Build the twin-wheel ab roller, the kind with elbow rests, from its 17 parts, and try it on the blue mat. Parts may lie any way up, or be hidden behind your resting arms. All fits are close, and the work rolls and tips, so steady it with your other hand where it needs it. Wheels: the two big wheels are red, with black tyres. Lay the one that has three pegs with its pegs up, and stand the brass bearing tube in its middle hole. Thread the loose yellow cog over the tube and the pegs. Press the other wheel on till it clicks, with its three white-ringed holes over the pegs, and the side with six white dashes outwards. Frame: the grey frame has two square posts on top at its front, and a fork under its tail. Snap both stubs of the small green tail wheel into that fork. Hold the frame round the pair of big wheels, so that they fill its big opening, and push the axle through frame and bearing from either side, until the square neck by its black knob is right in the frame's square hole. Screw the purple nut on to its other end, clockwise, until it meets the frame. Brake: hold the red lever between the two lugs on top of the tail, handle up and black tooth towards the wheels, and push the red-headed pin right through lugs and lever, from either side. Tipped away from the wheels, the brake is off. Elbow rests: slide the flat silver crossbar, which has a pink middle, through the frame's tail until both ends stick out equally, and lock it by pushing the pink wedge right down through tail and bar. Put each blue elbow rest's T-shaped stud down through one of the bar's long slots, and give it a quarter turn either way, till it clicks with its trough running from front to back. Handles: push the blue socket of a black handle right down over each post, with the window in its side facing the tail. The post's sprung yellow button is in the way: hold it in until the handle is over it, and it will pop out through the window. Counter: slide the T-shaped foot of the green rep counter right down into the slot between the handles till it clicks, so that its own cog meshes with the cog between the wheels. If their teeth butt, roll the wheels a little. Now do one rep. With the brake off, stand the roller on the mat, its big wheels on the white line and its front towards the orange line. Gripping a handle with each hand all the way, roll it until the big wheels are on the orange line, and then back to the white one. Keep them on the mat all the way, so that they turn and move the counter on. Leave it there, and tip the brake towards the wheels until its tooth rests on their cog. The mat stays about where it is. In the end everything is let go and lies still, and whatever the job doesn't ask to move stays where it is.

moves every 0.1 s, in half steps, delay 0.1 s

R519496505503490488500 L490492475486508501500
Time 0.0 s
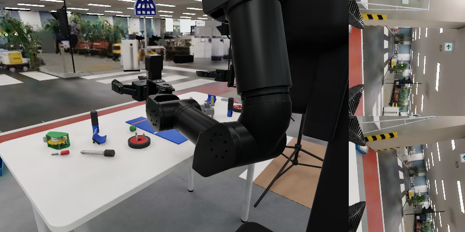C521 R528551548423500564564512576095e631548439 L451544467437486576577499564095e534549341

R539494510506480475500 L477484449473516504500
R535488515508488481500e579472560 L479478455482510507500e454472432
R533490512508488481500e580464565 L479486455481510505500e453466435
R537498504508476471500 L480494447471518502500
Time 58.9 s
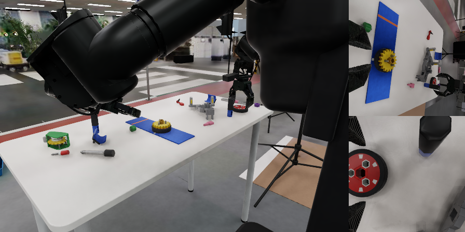C521 R588607552500600501450499586095e630474519 L465578457550551570582498443029e472517340

R504506502499500498460
R503504500499500498460
R503502500499500498460
R504502499500502500460
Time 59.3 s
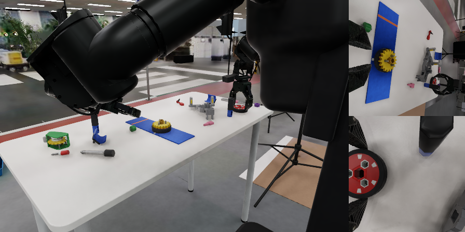C521 R588608553500600501450499586085e629475519 L465578457550551570582498443029e472517340

R504502499500502500460
R504502499500500500460
R503502500
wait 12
R503472500 L515488509506500513540
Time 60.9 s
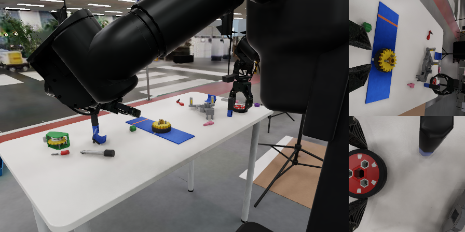C521 R588608553500600501450499586085e630475519 L465578457550551570582498443029e472516339

R503442500501502502490 L529474518508498527540
R494450502 L532476511507502518540
R485450497500508510490 L528480506507502515539
R485438491498512514490 L520484509506500521527
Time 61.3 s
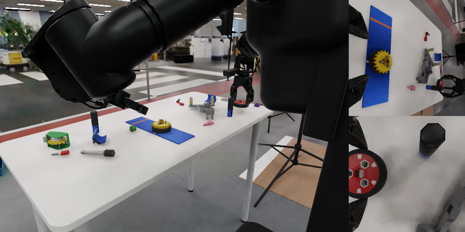C521 R588600552499600501451499587085e636472516 L469574459542554573582511444072e472514335

R479426493499514518490 L530478512507502522517
R482450497500510516490 L522484508506500513507
R473452491500510516490 L523486507504500512500
R472444484500512516490 L523484510505500519500
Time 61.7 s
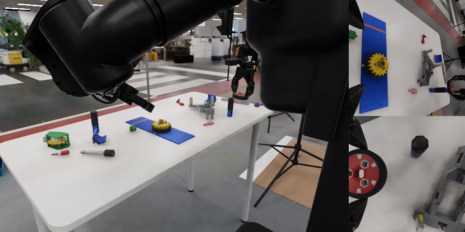C521 R586589551490600501458495591085e649475510 L472571462535556576580524445094e472511332

R459432481499514521490 L531476513507502522500
R467454488498510517490 L523486507506502513500
R460458486500508516490 L523486507506500513500
R456452476497510515490 L523484510507498518500
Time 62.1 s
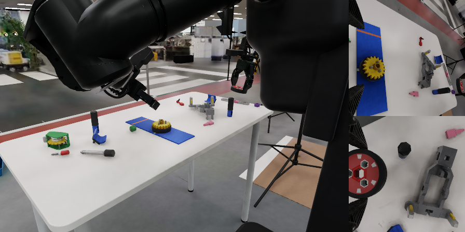C521 R581579547480598500466493594085e658484504 L476567464527556578576537447094e472509330

R445444470498512520490 L534478514508502519500
R463462486500508513490 L523488507504502512500
R458474480497508512490 L522486508504500515500
R449474471497512515490 L520484512506498521500
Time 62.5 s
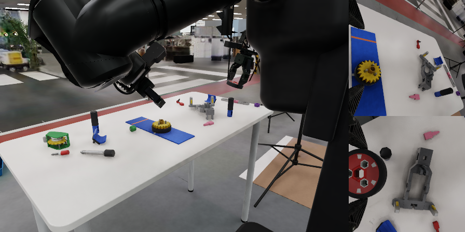C521 R573571542471596500474492596085e660488502 L480564466520556581571548449094e472509329

R439470465498510517490 L534478517508502519500
R459478477499506511490 L524486511504502512500
R459484477497506512490 L522486515506500513500
R445486467495510517490 L522482521508500519500
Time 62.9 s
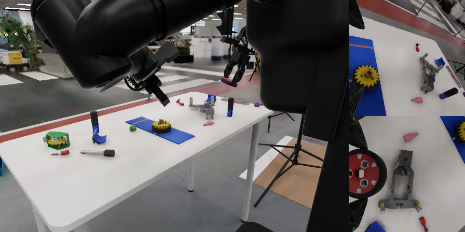C521 R564567537462593501482492598085e658489502 L483561468512555583565559451094e472510330

R436484459495510517490 L534480524509502521500
R456486476497506510490 L522486515507500512500
R456488476497506512490 L522492518506500511500
R445490470495510517490 L516494526507500518500
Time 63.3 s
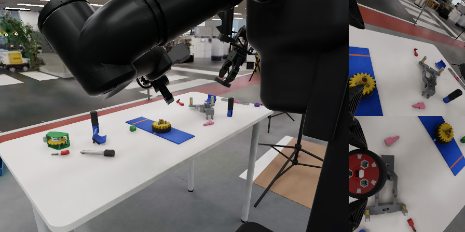C521 R554565530454589501489494599085e656493503 L487559472505552585557569455094e473513332

R434490456492510519490 L526492533508502519500
R452490472494506512490 L519494521506500513500
R451492470494506512490 L514502524505500509500
R443494466494508515490 L506508533506500513500
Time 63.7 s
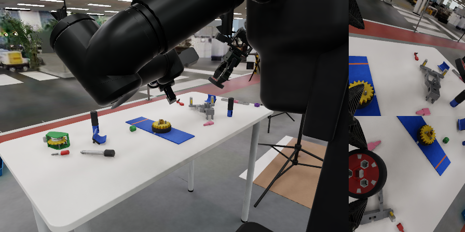C521 R544564524446584501496497600085e653503501 L489558477498549587548577458094e474518337

R431494452492508519490 L504514540505500516500
R454494471496506514490 L506512526503500510500
R452494469493506513490e483530491 L506506511
R444496465491508515490e476536489 L500500503
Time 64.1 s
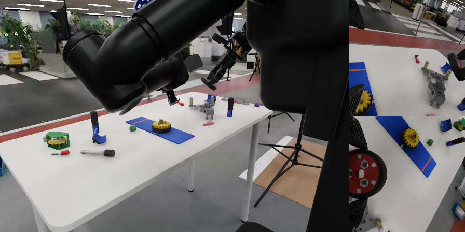C521 R534564518438578501502501600085e648515498 L490560482494546589542582460094e475522343

R436498459491508517490 L500496503
R456496471494506512490 L500496503
R454496468492506512490
R443494466491508515490e475536482
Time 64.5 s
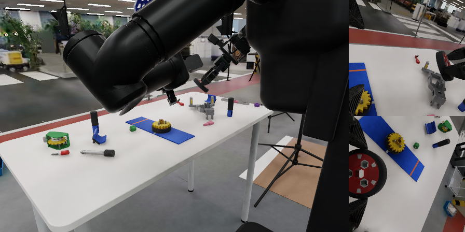C521 R524564512431572501508506599085e643522495 L490560482494546589542582461094e475522343

R433496454489508519490e472542474
R459498471493504513490
R458500467492504512490
R447500466490508513490
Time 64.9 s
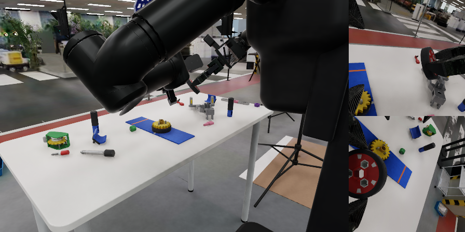C521 R514563505424565501512513598085e639529491 L490560483494546589542582461094e475522343

R434498453487506518490
R456498471492504512490
R459502468490504510490
R446498464490506513490
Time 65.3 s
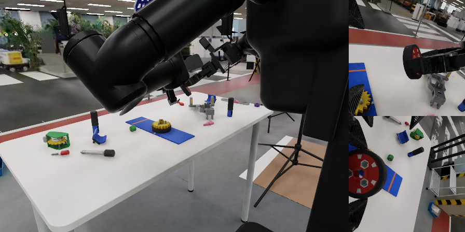C521 R504563499418558500515520597085e634536485 L490560483494546589541582461094e475522343

R439500456488506517490
R458500467492504512490
R468502472492502509490
R467498478493502508490
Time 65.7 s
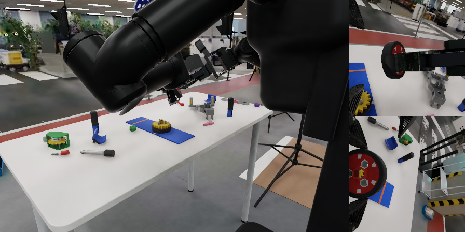C521 R495563493413550500516528595085e629541479 L490560483494546589541582461094e475522343

R469500477493502508490
R472498481495502507490
R479498483495502507490
R483498488497502505490
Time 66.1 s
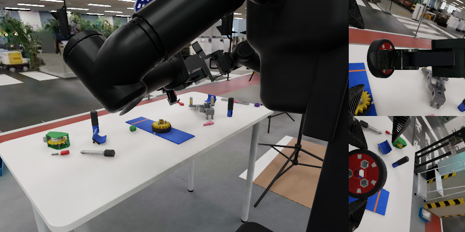C521 R489563489411546500516532593085e626543475 L490560483494546589541582461094e475522343

R486500488
R487500490497500502490
R485498491497502505490
R484498492
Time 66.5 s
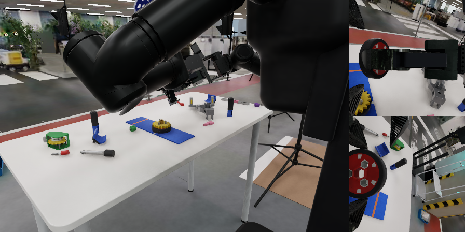C521 R487563487410543500516534593085e625544474 L490560483494546589541582461094e475522343

R490500490
R495498497
R498496501
hold
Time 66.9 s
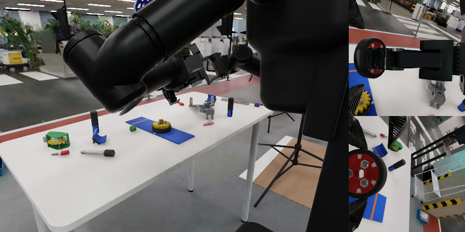C521 R485563486410543500517535592085e624545472 L490560483494546589541582461094e475523344

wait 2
L501508514
L504514525500500497500
L504518527
L501512517
L500510513
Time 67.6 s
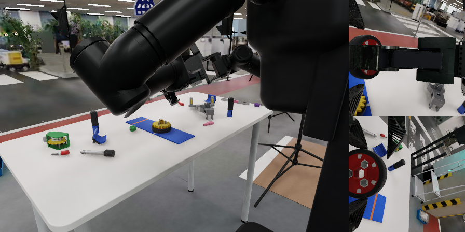C521 R485563486409543500517535592085e624545472 L491562487495545589543582461094e476525347

L498510514
L498510514
L497508512
L499510511
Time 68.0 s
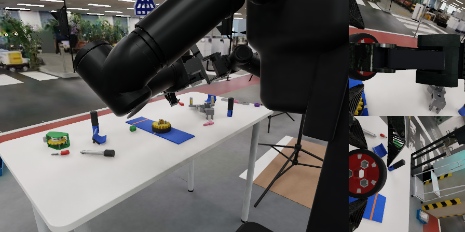C521 R485563486409542500516535592085e624545472 L491563490495545589543582461094e476526350

L500510513
L499508508
L498504504500500500460
L498502501500500500460
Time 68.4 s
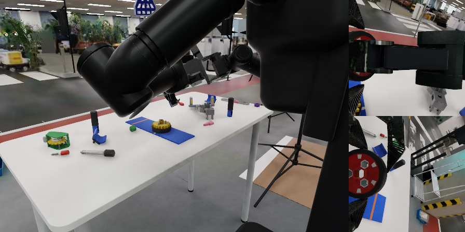C521 R485563486409542500516535592085e624545472 L491564491495545589543582461093e476527351

L498502501500500500460
L500502500499500498460
L500502500499500498460
L499502498499500498460
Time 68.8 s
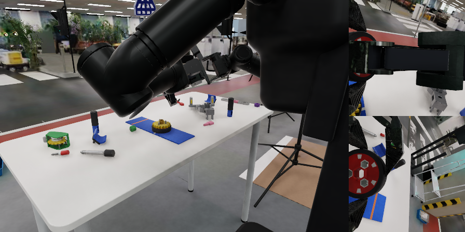C521 R485563486410543500517535592085e624545472 L491564492495545589543582461086e476527352

hold
hold
hold
hold
R499500498500500500514
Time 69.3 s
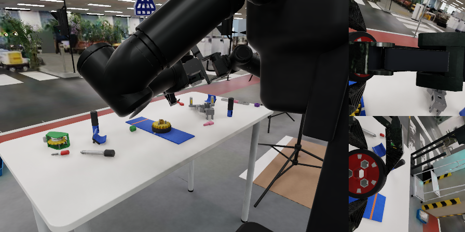C521 R485563486409542500517535592085e624545472 L491564492495545589543581461086e476527352

R500498500500500500511
R500498500500500500509
R501502502500500500506
R527490502
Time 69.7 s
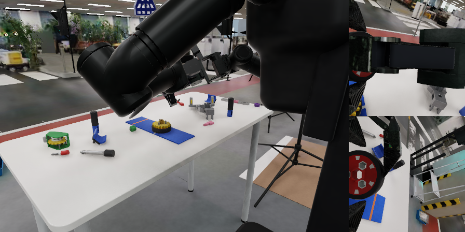C521 R485562486409542500516535592094e625545472 L491565491495546589543581460086e476527352

R555478502
R562478507
R546488507 L495518494507500492490
R531494504 L490540487513498484490
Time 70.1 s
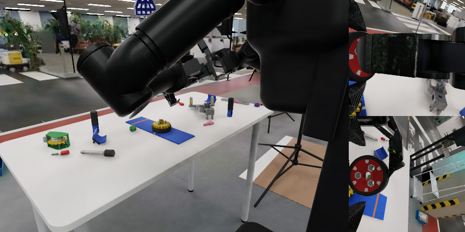C521 R493558486409542500516536592095e631543472 L491565492496544589544581462086e476527351

R517498502 L478560479512496480490
R508502501 L479558481511498478490
R504502502 L483536488505480445490
R504504502 L488516494500462410490
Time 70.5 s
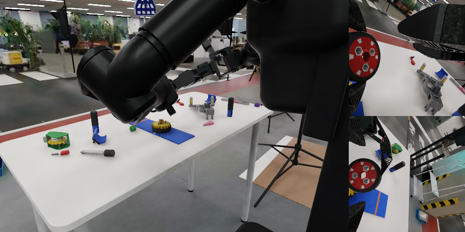C521 R496557486409542500516535592095e634542472 L489574489501537593560574470086e480529345

R502504503 L497494502503458398490
R502502503 L497494502502458396490
L489520499506476431490
L486538496512492470490
